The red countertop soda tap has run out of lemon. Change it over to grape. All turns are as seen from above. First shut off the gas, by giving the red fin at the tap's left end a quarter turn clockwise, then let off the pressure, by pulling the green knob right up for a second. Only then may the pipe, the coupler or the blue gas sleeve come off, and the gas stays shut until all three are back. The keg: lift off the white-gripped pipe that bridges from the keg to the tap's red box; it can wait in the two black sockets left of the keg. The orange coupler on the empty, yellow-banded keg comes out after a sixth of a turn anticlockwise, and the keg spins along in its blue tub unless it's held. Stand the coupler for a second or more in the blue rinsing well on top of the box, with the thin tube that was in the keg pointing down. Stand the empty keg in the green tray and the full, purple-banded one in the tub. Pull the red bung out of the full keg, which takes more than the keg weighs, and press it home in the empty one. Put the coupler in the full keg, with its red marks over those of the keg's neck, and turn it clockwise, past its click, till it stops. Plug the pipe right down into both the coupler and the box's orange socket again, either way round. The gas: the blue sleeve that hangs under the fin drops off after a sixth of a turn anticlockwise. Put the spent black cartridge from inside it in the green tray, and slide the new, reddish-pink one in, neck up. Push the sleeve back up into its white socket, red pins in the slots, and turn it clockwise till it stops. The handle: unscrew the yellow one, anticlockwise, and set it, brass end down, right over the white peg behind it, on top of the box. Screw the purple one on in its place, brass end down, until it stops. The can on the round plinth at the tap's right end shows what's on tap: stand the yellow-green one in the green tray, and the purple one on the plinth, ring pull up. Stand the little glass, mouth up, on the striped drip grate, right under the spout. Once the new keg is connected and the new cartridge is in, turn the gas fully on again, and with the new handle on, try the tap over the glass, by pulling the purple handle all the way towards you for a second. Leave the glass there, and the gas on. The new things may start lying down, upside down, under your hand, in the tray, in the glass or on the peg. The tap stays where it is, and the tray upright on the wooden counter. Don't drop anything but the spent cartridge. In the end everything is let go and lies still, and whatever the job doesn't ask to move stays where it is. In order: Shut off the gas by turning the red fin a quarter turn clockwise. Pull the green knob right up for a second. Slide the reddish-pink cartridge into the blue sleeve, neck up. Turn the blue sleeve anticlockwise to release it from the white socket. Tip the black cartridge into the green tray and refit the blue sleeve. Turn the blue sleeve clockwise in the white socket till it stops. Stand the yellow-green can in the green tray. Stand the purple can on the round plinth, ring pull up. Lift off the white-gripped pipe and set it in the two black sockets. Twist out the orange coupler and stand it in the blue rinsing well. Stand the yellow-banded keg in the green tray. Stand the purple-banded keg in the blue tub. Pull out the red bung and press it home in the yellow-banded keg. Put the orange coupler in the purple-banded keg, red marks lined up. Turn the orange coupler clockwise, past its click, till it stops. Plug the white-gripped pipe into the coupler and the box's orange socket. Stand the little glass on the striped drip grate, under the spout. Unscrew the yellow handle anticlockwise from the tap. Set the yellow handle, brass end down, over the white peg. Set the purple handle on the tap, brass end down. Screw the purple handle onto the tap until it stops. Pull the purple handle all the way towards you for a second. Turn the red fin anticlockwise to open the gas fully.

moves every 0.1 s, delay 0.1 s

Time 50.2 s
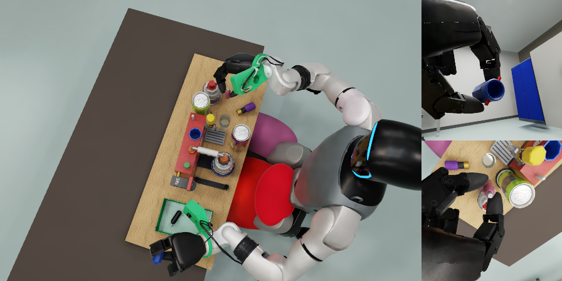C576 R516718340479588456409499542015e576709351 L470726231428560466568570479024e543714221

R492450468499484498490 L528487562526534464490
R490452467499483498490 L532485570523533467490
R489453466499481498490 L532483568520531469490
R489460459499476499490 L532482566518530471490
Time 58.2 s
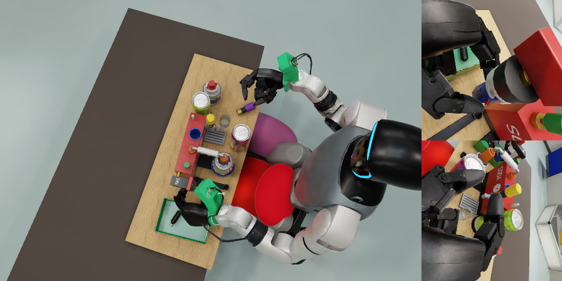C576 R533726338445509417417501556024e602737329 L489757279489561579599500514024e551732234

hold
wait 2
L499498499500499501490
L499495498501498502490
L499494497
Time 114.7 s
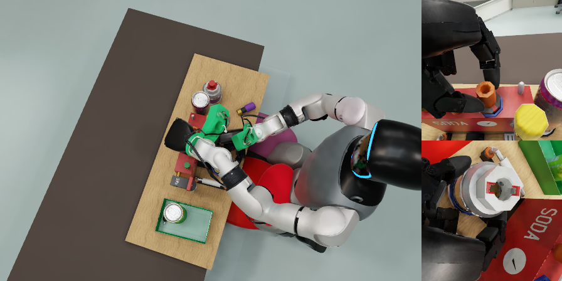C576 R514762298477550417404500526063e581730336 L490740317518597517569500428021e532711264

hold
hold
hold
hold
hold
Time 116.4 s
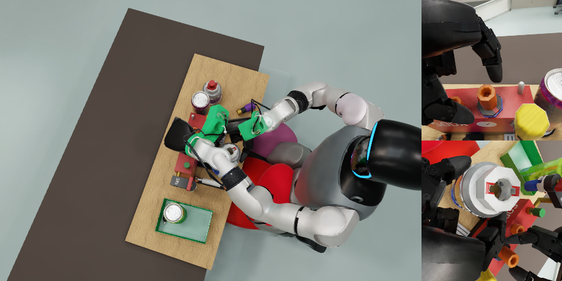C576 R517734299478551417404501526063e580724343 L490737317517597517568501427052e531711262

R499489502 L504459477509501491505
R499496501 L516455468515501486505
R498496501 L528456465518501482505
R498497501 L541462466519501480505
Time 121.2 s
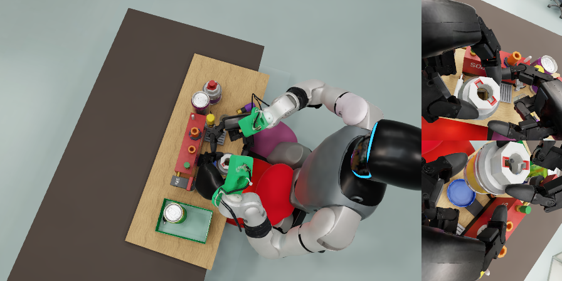C576 R516731300477550417404499526073e578723344 L514726284542571557582498442040e546727234

R501502500500500499506 L478503437506472501490
R503497508500500499505 L472508439505471501490
R505492516500500499505 L469510440504471501490
R507488520 L463517445502469501490
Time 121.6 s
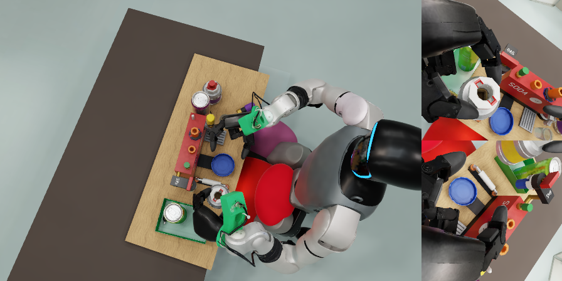C576 R516730303476551417404500527075e579722346 L505729265522568570596499471040e553730228

R507486519 L461523449501468500490
R510485525497501501500 L467534460498470501490
R513483530495503502500 L474543468495472501490
R522487538487509505500 L486544482494481502490
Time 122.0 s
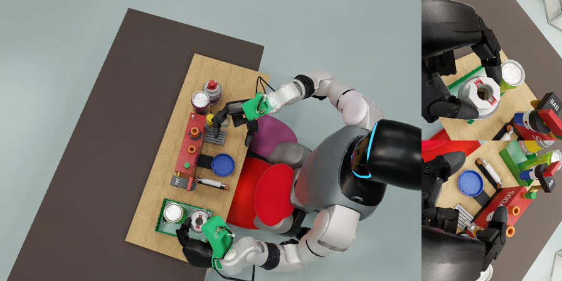C576 R520726313475550417404501530075e587719350 L494741251495568573600499507040e558732230

R527488543481513509500 L493541489494487502490
R529492546477515512500 L498532495496494502490
R525489548477516515500 L499523497498498502490
R516492542481514515500 L499511498
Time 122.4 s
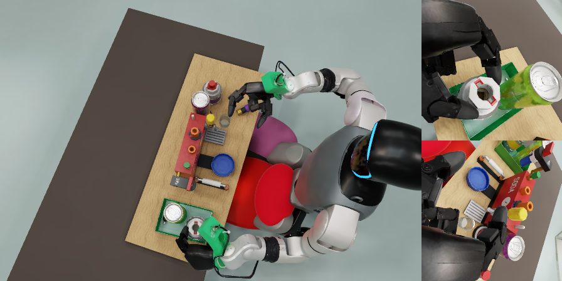C576 R531727328456525414411504546075e605722349 L492753248486572568598501519040e561735234

R510497537486512513500 L499504499
R504498521493506509500
R502499511498503504500
R501499503 L500498501
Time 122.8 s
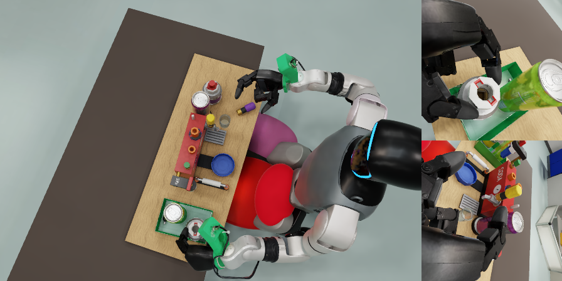C576 R533726338445509417417500556075e612724345 L492755248486572568598502519040e562736234

L500498501
hold
hold
hold
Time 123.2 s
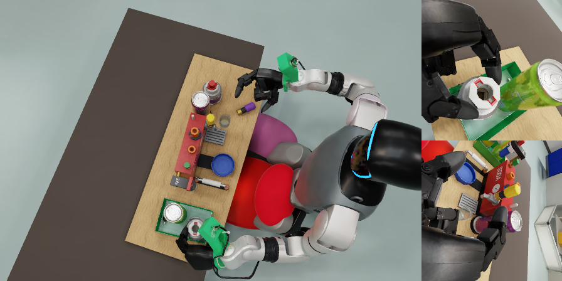C576 R533726338445509417417500556075e613724346 L492755248486572568598502519040e562736234

hold
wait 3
R496506509503503496500 L500500500500500500521
R491513519506506493500 L500500500500500500521
R485525533512512487500 L500500500500500500517
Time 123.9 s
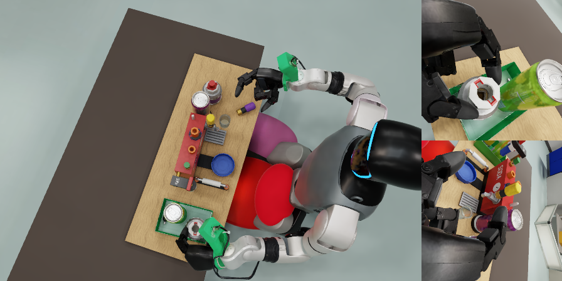C576 R531728342442515420419501559075e610723347 L492754248485572568598503518045e562736234

R483534541517517482500 L501501500500500499512
R481540545520520478500 L502494492500500499509
R481543546522522476500 L504486484500500499507
R478545543521522476500 L508472480505505497506
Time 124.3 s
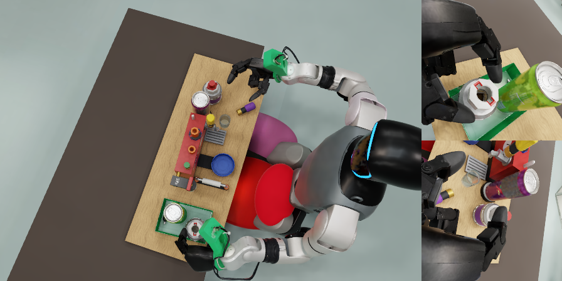C576 R525738355433542439433502574075e603722349 L492752246486572568598503518050e561734232

R477547539520522476500 L511462480511510494505
R478541529515518479500 L517453494516514497505
R481536521512515482500 L523449508520514500505
R491523512507509489500 L523455513518512503505
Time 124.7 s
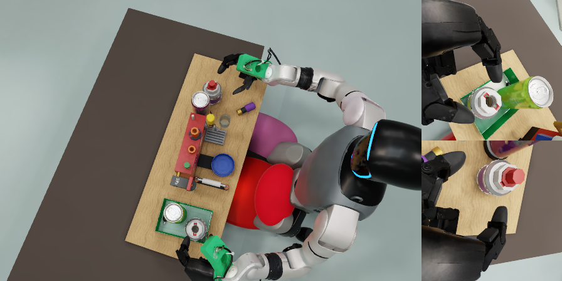C576 R515751365435566463452501588075e590723349 L497737243499561579600498503051e560731225

R498512506505504494500 L520463509514509503500
R500502502503501498500 L512480504508505501500
R499500500 L506492500504502500500
L502499498
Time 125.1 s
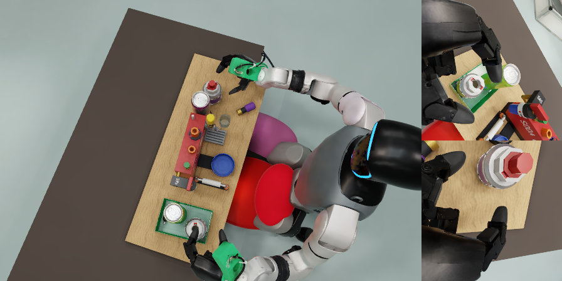C576 R515754367437570468456501590075e586723347 L502727246505551586600501494051e560731224

R498499499 L501500498
R498499499
L500501498
hold
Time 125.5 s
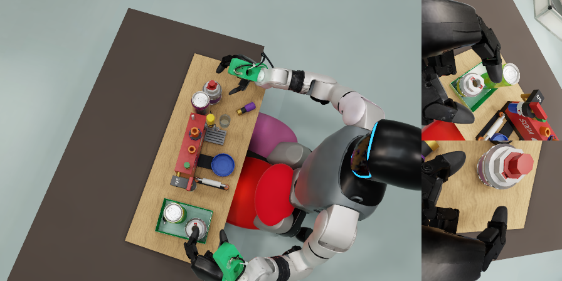C576 R515754367437571468455500589075e586723347 L502727246505551586600501494051e561731224

hold
hold
hold
hold
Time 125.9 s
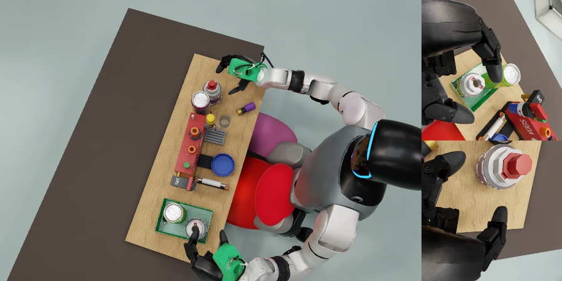C576 R515754367437571468455500589075e585723347 L502727246505551586600501494051e561731224

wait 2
R494504497
R488509494
R484512492
R485513494
R487514495
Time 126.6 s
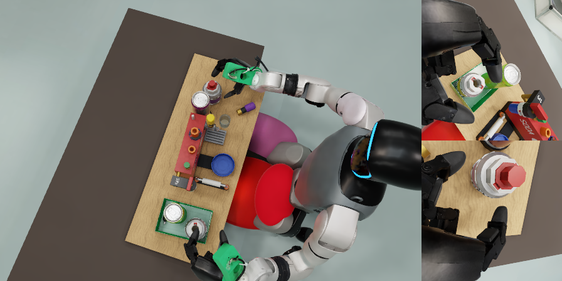C576 R509758363437571468455501589075e580724344 L502727246505551586600501494051e561731224

R490513496
R492511496
R495507497
R496505498
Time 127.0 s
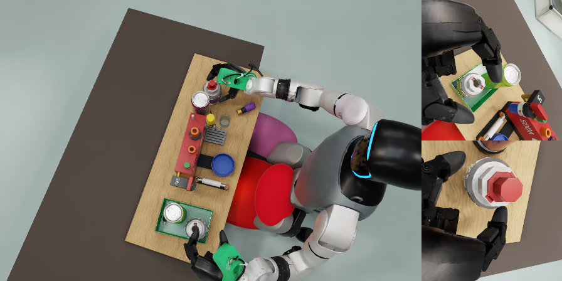C576 R507762363437571469456501590075e576724342 L502727246505551586600501494051e561731224

R495505497
R494505496
R494506496
R494506496
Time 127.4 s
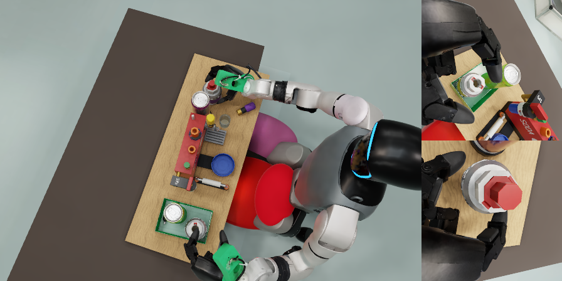C576 R505763362437571469456501590075e574724340 L502727246505551586600501494051e561731224

R495505496
R498502498
hold
R498499498
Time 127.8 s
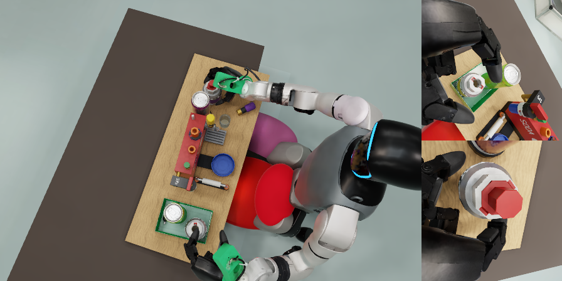C576 R504765361437571469456501590075e573723339 L502727246505551586600501494051e561731224

R498499498
R499499498
R499500498
R499499498
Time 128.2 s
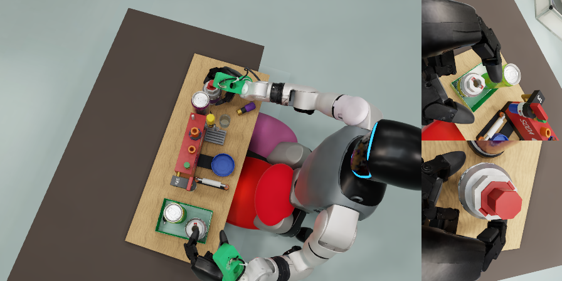C576 R504764361437571468455500589075e573723339 L502727246505551586600501494051e561731224

hold
hold
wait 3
R501501501500499500460
R501501501501499500460
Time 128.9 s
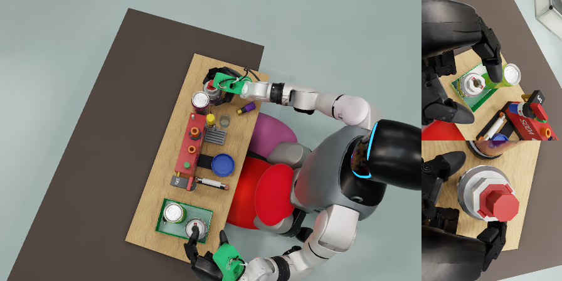C576 R504764361437571468455500589069e573723339 L502727246505551586600501494051e561731224

R501501500501500500460
R501501501501500499460
R501501501500500499460
R501501501500500499460
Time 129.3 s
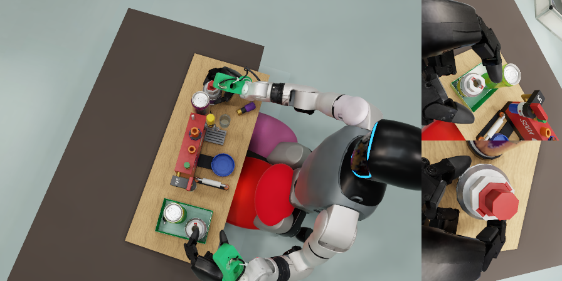C576 R504764361437571468454500589063e574723340 L502727246505551586600501494051e561731224

R506487499499498499490
R511473497498496499490
R521458482496489502490
R525448469494483505490
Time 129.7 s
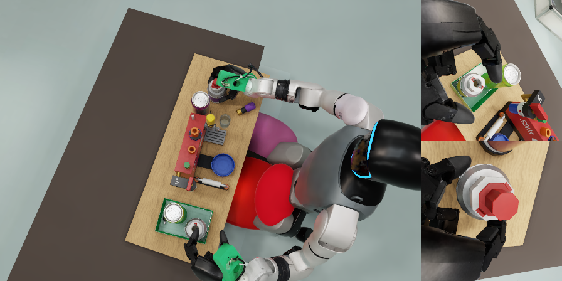C576 R512758359443573463449503586063e582724344 L502727246505551586600501494051e561731224

R528449454495478506490
R527455444497476507490
R523463437500475507490
R521469436502476507490
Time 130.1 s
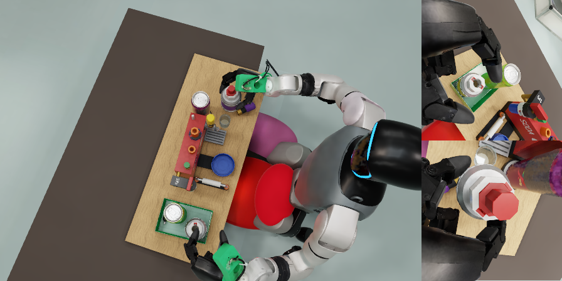C576 R522748344452571448430504571063e592724348 L502727246505551586600501494051e561731224

R514477434504476506490
R511486432505476504490
R499498433504476502490
R490506435504478502490
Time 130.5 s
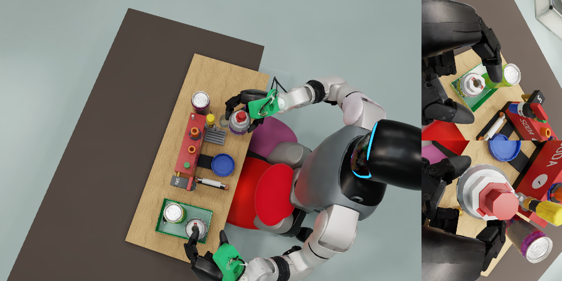C576 R525743320467572439412499547063e590725346 L502727246505551586600501494051e561731224

R478519442502482500490
R471529449499485499490
R474533464498490499490
R480533477498494499490
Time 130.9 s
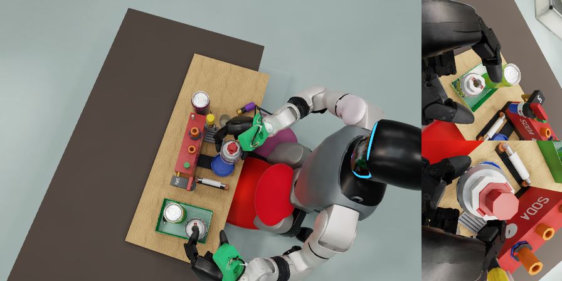C576 R517752301481572434404500528063e580727340 L502727246505551586600501494051e561731224

R488519489498498501490
R492505495498499502490
R494495497498499503490
R496493498498500503490
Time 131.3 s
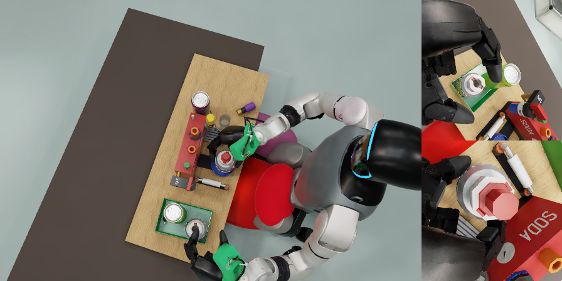C576 R515758299484573433403502526063e577728337 L502727246505551586600501494051e561731224

R496493498498500503490
R496493498498500503490
R497494498
R497495499
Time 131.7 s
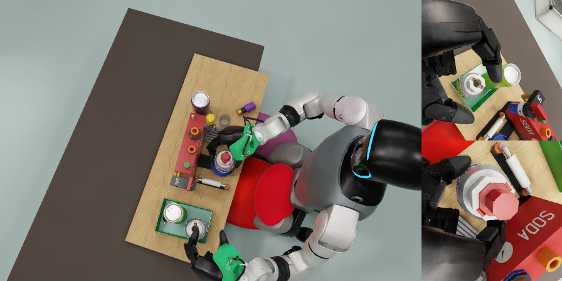C576 R514757299482572433403500526063e577728337 L502727246505551586600501494051e561731224

R499497499
R500498499
hold
hold
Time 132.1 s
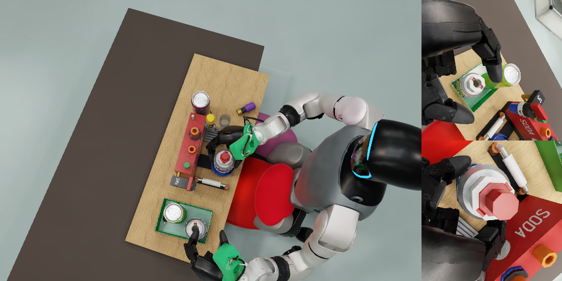C576 R514757298482571432403500526063e577728336 L502727246505551586600501494051e561731224

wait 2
R499503498
R498505496498500500490
R498506497
R499508500
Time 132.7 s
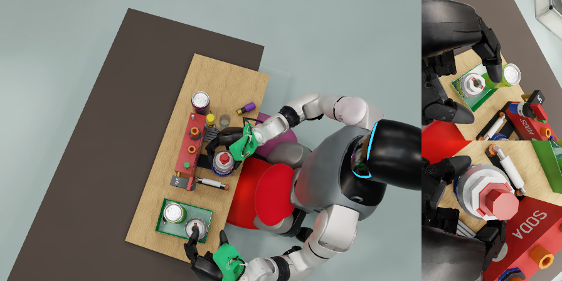C576 R513757297481570431403500526063e577729336 L502727246505551586600501494051e561731224

R500509500
R501510500
R501510500
R501510500
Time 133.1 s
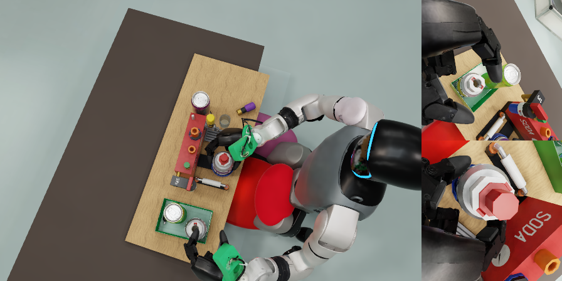C576 R513760298481570431403500526063e577729335 L502727246505551586600501494051e561731224

R501510500
R501507499
R501504499
R501503499
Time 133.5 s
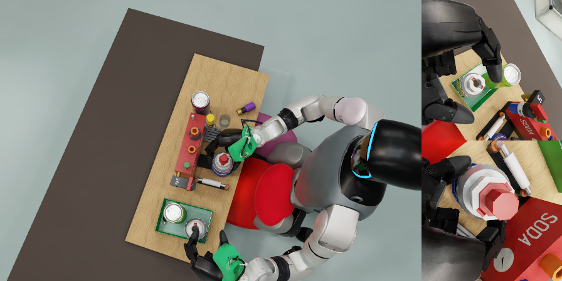C576 R513761297481570431403500526063e577729335 L502727246505551586600501494051e561731224

R501503500
R501503500
R501503500
R500500500
hold
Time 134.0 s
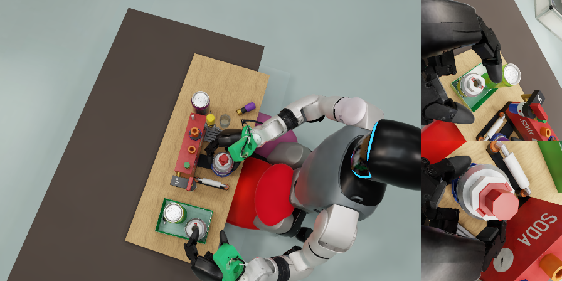C576 R513761298481570431403500526063e577729335 L502727246505551586600501494051e562731224

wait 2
L515498503502505505482
L529496505504510509482
L547487511506517513488
L556479514505521514494
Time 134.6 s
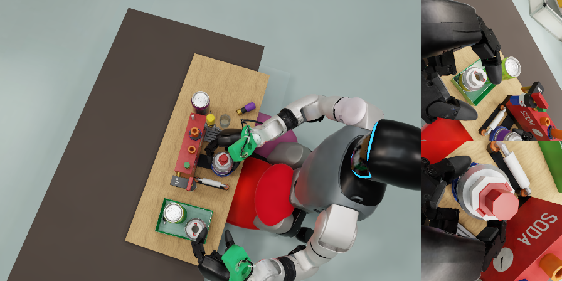C576 R513761298481570431403500526063e577729335 L511727247510548587599507485040e567733225

L552485527504522505500
L544495538502521495500
L519513551502516488500
L500526557504511486500
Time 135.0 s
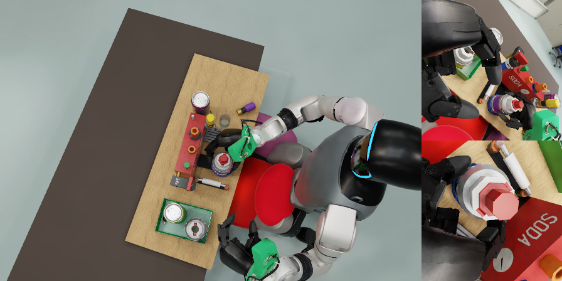C576 R513761298482570431403500526063e577729335 L526725261532543585592507461039e572735229

L486531559504506487500
L483531558504505489500
L484526554504505492500
L487523550504505494500
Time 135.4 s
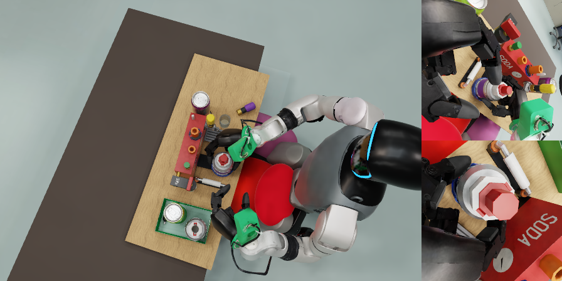C576 R513761298482570431403500526063e577729335 L520733278540534585590500457039e568737236

L489517545504504497500
L490514542504504498500
L492510538504504499500
L493508536504504500500
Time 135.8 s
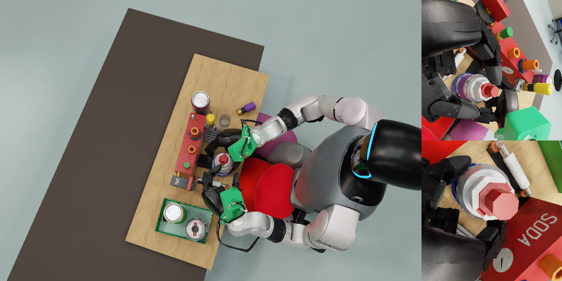C576 R513761298482570431403500526063e577729335 L515738291543528586589499455039e564738244

L496511530503504500500
L497514525502504500500
L500519517502503501500
L502520512501503501500
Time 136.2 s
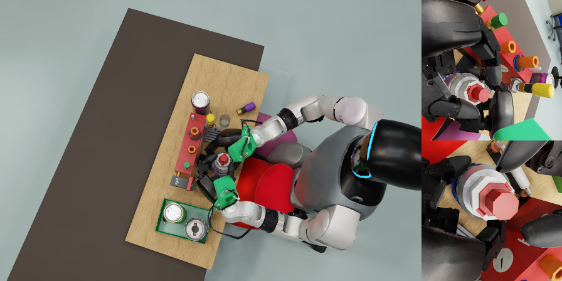C576 R513761298482570431403500526063e577729335 L513744298545526586589499454039e561738248

L504512509501503501500
L504503508502503501500
L504498507502502501500
L504497507502502501500
